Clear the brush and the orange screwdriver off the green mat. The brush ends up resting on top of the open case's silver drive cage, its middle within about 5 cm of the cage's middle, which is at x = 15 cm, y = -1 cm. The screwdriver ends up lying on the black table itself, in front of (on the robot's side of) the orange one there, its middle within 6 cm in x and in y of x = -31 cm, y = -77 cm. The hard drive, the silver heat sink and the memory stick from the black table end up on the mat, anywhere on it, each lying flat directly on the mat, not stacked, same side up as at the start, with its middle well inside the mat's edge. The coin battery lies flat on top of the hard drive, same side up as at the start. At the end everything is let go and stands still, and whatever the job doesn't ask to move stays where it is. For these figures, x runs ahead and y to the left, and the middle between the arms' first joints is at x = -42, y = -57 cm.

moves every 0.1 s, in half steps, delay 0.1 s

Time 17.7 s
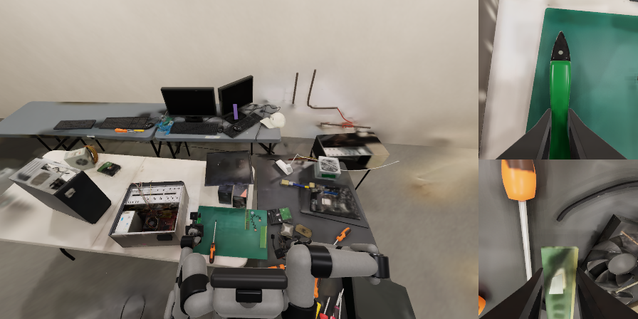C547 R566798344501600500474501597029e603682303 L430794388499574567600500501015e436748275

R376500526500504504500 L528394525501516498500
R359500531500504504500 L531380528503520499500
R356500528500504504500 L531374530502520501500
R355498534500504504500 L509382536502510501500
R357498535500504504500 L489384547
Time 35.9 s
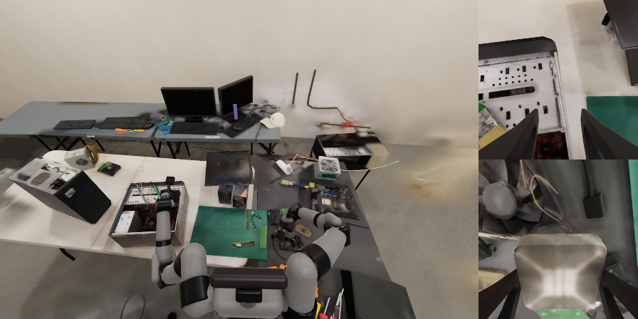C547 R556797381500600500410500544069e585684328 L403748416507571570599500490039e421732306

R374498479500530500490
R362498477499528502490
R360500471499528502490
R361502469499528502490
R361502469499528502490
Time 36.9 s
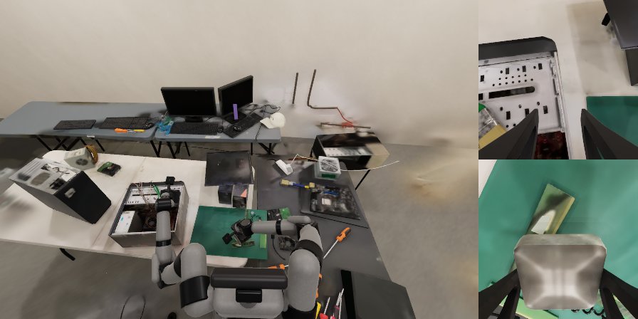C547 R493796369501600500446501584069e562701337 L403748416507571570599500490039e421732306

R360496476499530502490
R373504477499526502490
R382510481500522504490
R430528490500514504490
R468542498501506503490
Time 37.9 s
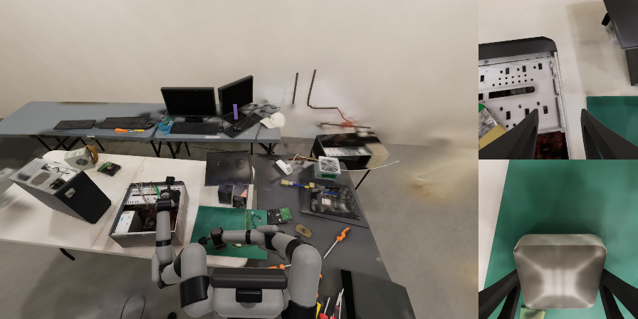C547 R465805363502600498468502595069e533716335 L403748416507571570599500490039e421732306

hold
hold
hold
R499500502500500500516
R500500500500500500516
R500500500500500500515
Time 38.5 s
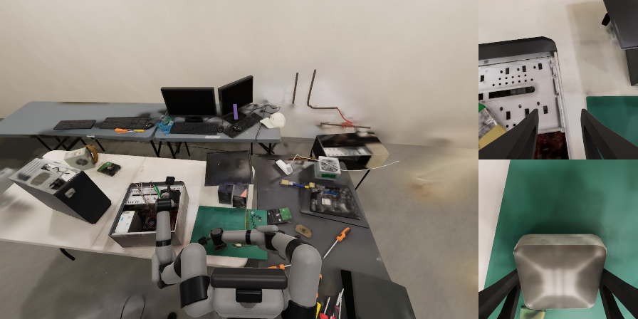C547 R465805363502600498468502595075e533716335 L403748416507571570599500490039e421732306

hold
R500476500
R500450500
R529438514500510506500 L524506495498504495500
R565446525498520510500 L546510489495506491500
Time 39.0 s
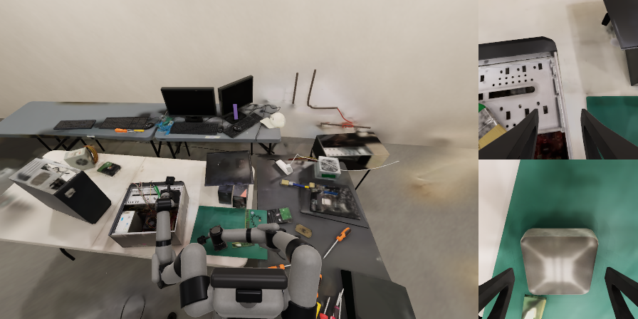C547 R464798363500600498468502595084e537714336 L403748416507571570599500490039e421732306

R617478543495534511494 L584520481491512485500
R639500550495540513494 L607528473491516481500
R646512544491542516493 L623532472490518478500
R641514536490540518500 L624532470488516477500
R635510535490540518494 L627532471487516479500
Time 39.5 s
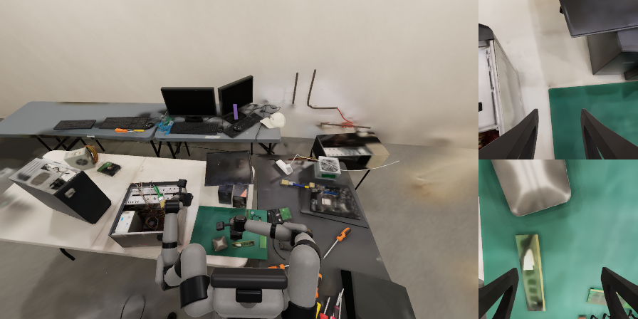C547 R490792373484599496496504600076e562714333 L425753411523573564597487479039e425736305

R635508535490540518500 L624530474491514481500
R633508535492538518493 L620532477492512483500
R632510532492538518500 L620536479491510485500
R630510531490540518494 L621536482492508488500
R629508533492540518500 L618536483494508489500
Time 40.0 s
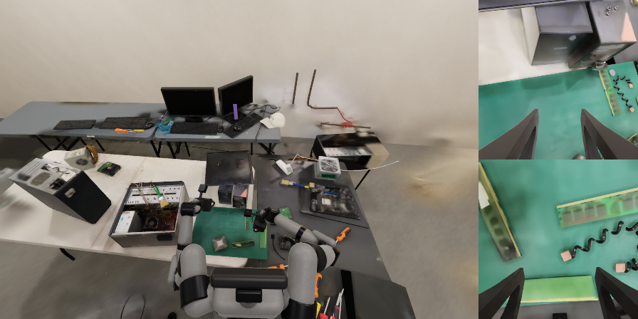C547 R521793384466594497529513595065e584715320 L457760406542573553590471468039e436742305

R629506535492538518494 L615536486494506489500e553520498
R633510535490540518500 L614538487493506491500e553516498
R632512532490540519494 L616536488494506489500
R627508534490538519500 L609536489495504491500
R623508532490538519494 L586532493496504494500
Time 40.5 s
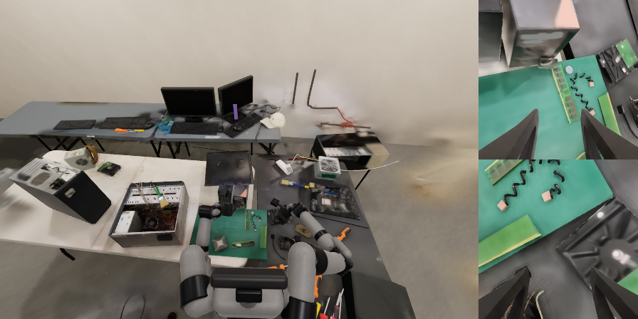C547 R553792395451587507556526579055e592714314 L487769401553572546585461463039e450747305

R615504536492536518500 L574526494496504494500
R586514534495528517500 L546518500
R556524532496520514500 L532514501499500497500
R517526531499510508500 L515510500e496498500
R495524526 L502508501e488498502
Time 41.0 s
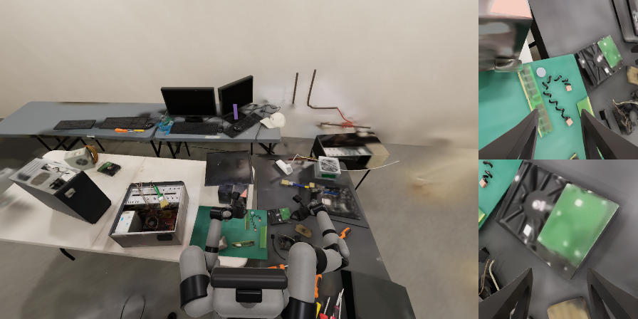C547 R578797402443581515570538560050e589715317 L502773400557570542582457462039e457748304

R484510517 L498504499
R490500509 L496500505
R500494506 L498498506
R502494505 L498500506
R502494505
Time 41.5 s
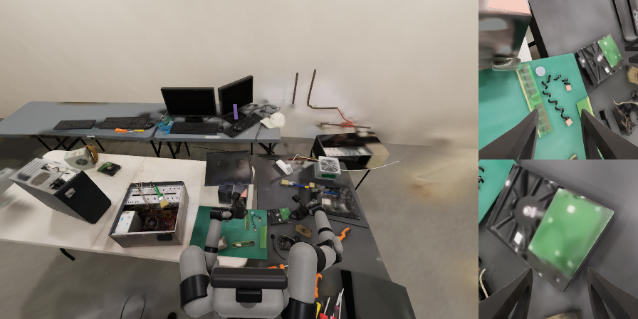C547 R576800404442580515570539560050e585716321 L502774400557570542582457462039e456748304

R503498503
hold
hold
R497498501
hold
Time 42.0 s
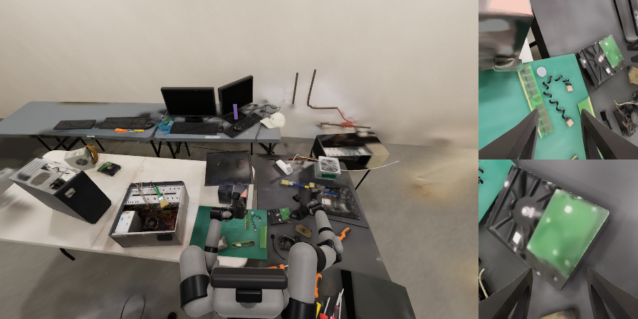C547 R577799405442580516570539560050e585715322 L502774400557570542582457462039e456748305

L510504502e506500502
L535518508499502497500e511498509
L569538512499504493500e517494516
L597552513498506490500e523490523
L613560504496506490500e527488529
L616564497495506491500e529484530
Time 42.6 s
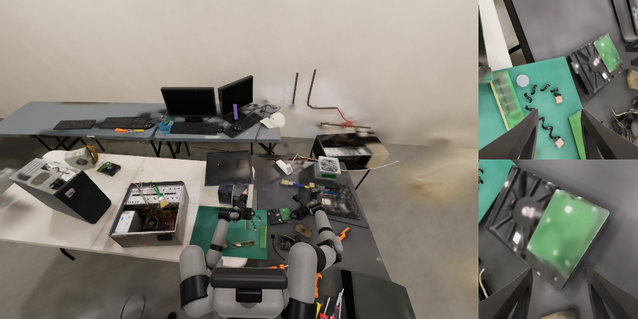C547 R577799405442580516570539560050e585715322 L516784402560569540579453461039e459747308

L608562491496504494500e529484530
L589556485e526484526
L568542483498502499500e520488519
L540524489e514492513
L517504501e506496507
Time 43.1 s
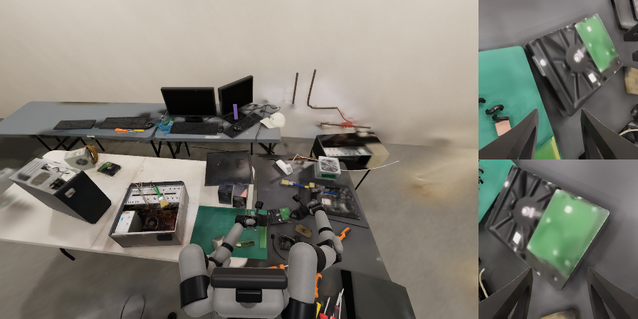C547 R577799405442580516570539560050e585715322 L538799398563569536577450460039e465744314

L506496502
L504496502
L503498499
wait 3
R497504501 L504502502
R496506500 L506506502
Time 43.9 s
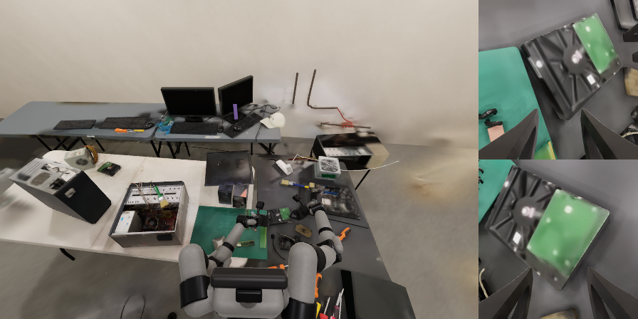C547 R577799405442580516570539560050e585716322 L539799399563568536577450460039e466743314

R493506501 L503506503
R495508502500498500500 L502506505
R495510502 L504506506
R495506502 L505504504
R496504505 L503504503
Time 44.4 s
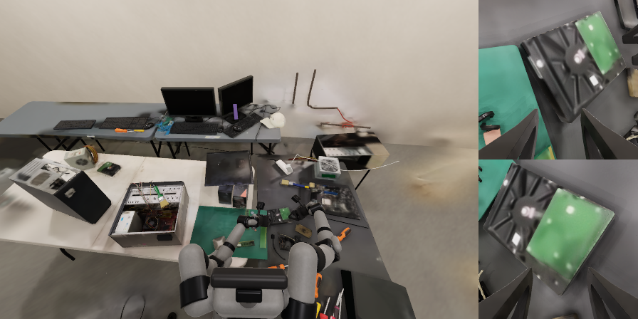C547 R576801405442580515569539560050e584716323 L540801399563569536577450461039e466743315

R503508503 L501506503
R502510501 L502510501
R497508501 L502512501
R497508503 L501510503
R499510502 L501508503
